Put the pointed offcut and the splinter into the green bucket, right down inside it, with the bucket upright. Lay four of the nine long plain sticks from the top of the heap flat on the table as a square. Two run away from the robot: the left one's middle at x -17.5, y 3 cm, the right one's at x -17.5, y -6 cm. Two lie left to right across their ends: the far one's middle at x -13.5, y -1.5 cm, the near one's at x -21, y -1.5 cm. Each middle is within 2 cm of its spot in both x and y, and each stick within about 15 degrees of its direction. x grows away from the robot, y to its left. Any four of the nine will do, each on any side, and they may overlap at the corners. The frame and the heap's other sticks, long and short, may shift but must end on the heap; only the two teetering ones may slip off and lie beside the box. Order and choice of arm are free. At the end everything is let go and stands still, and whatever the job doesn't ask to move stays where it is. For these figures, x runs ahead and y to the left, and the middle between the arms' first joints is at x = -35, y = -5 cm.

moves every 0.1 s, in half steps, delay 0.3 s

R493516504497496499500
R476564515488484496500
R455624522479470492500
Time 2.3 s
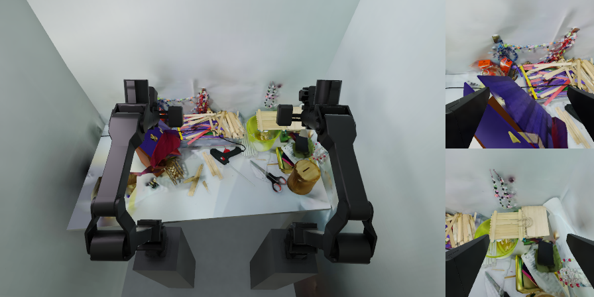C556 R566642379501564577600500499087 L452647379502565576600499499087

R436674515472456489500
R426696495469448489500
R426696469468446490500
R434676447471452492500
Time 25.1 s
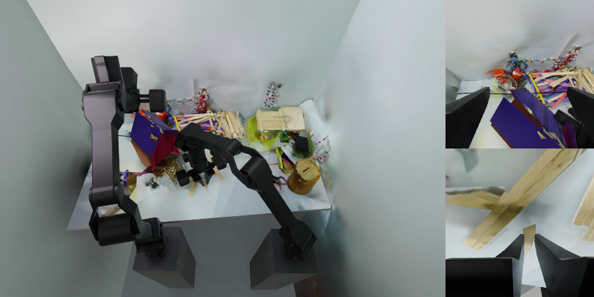C556 R487713348514595472589500546009 L442632379502565576600498498086

R499474503528500515500
R498484501521500510500
R497492502508500505500
hold
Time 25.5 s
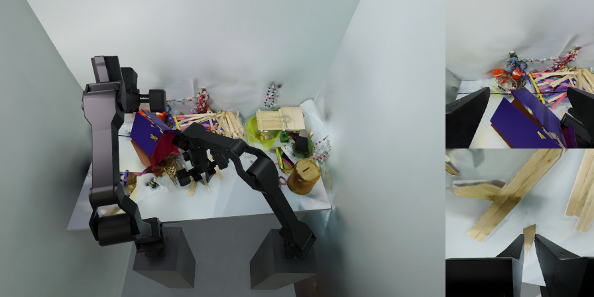C556 R487709348510598482589500546009 L442632379502565576600498498086

R500496500
hold
hold
R498496501
hold
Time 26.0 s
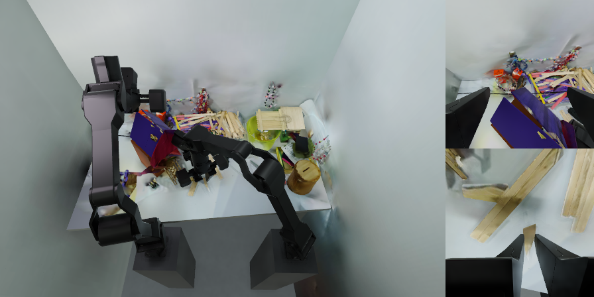C556 R487708348507599489589499546009 L442632379502565576600498498086

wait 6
R503498508501500502500
R505492527508502509500
R515482554517506515500
R525472581527508523500
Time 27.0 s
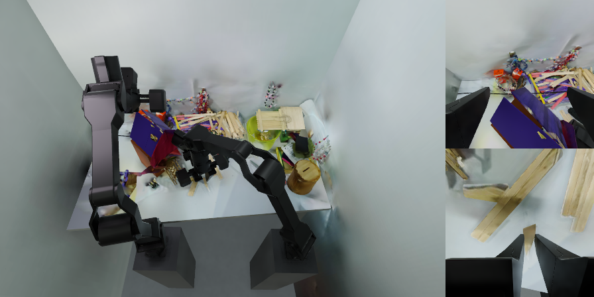C556 R487707348506599489589500545009 L442632379502565576600498498086

R540462600533510526500
R553450613541512528500
R570438619549514526500
R585426619555516524500
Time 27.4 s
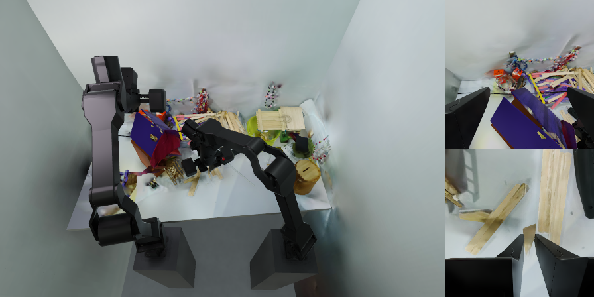C556 R491703360494600501591505542009 L442632379502565576600498498086

R598418611557518519500
R608416595556520514500
R610418577553520509500
R606422559548518505500
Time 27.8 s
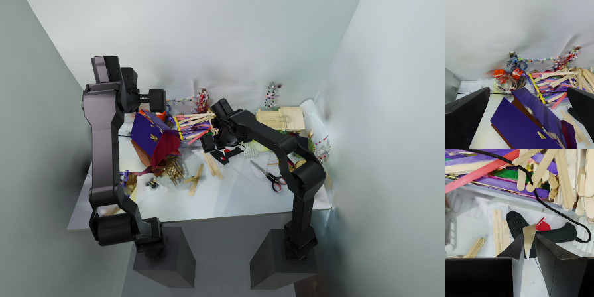C556 R506690383479591536593508535009 L442632379502565576600498498086

R591434539540516500500
R573448525531512500500
R544470513518508498500
R517488504507502500500
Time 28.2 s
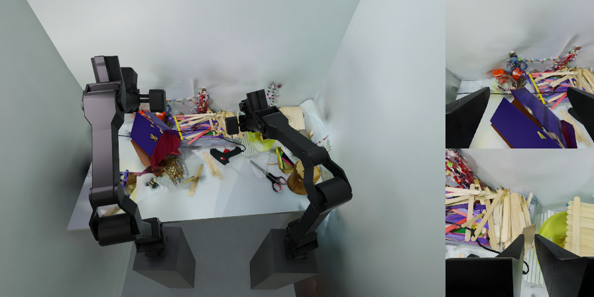C556 R527674398481571568597503524009 L442632379502565576600498498086

hold
hold
hold
hold
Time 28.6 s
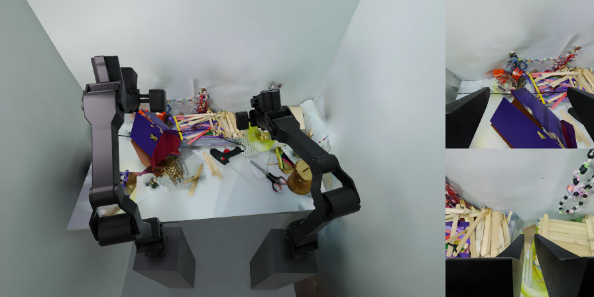C556 R535668400484562576598500520009 L442632379502565576600498498086

R499512503500502500500
R499544506500508500500
R499576506500512500500
R501592502500516500500
R504586495500514500500
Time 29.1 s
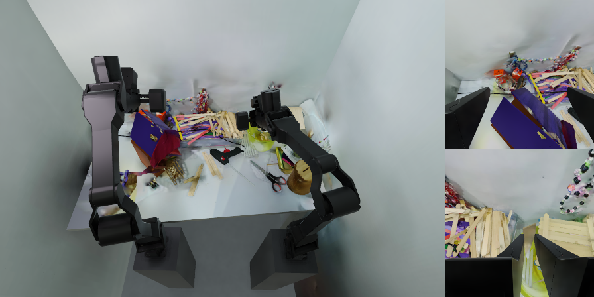C556 R534670401484562577598500520009 L442632379502565576600498498086

R503560493500510500500
R502526496
R502506499
hold
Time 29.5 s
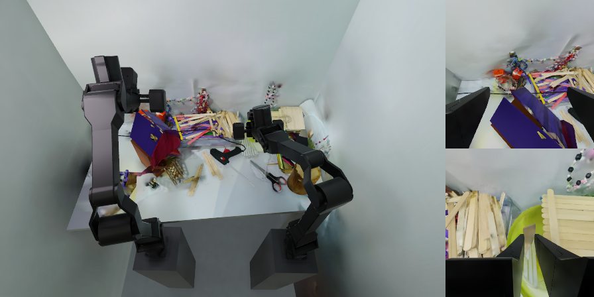C556 R535686400492562578599500511009 L442632379502565576600498498086

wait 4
R500500500500500500514
R501500502500500500506
hold
R500500500500500500495
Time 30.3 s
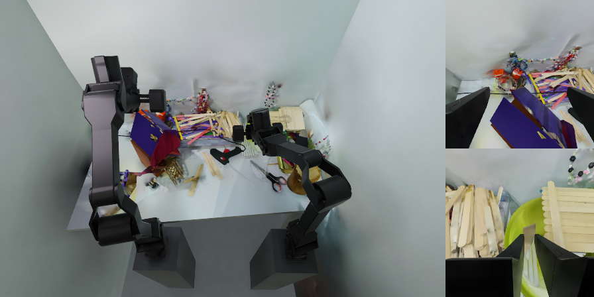C556 R535688400493562578600500510011 L442632379502565576600498498086

R497500499500500500506
R498498501
hold
hold
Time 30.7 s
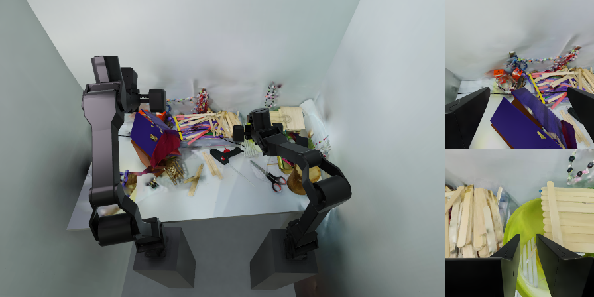C556 R535688400493562578600500510015 L442632379502565576600498498086

hold
hold
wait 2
R501490494
R502478489
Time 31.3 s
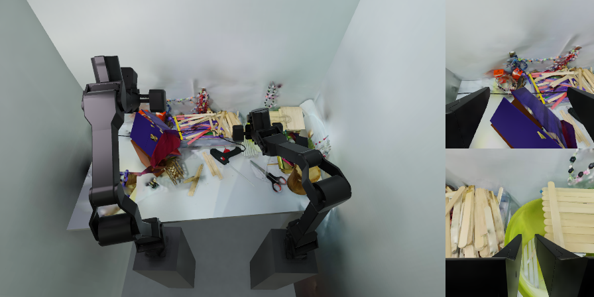C556 R535688400493562578600500510014 L442632379502565576600498498086

R501482490
R500484493
R499484491
R498486494
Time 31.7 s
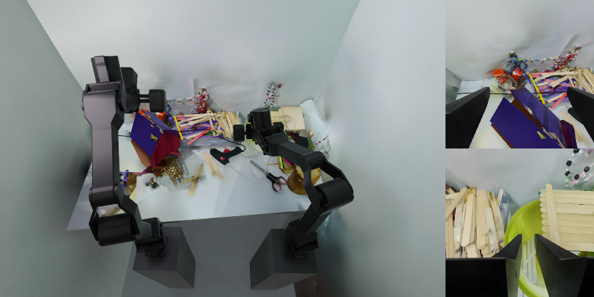C556 R535686399493562578600500510014 L442632379502565576600498498086

R501496497
hold
hold
hold
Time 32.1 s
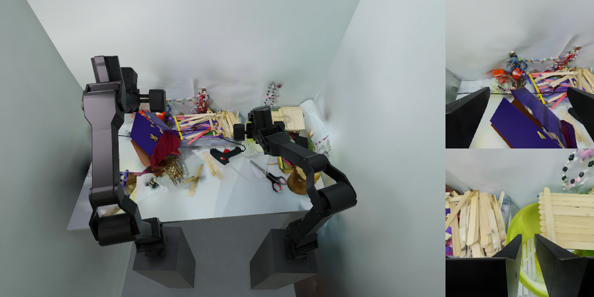C556 R535683398493562578600500510014 L442632379502565576600498498086

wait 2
R498498501
R493498507497502502500
R484496515494502502500
R478494521490504504500
R471494525488506503500
R464494530486508504500
R461494532486508504500
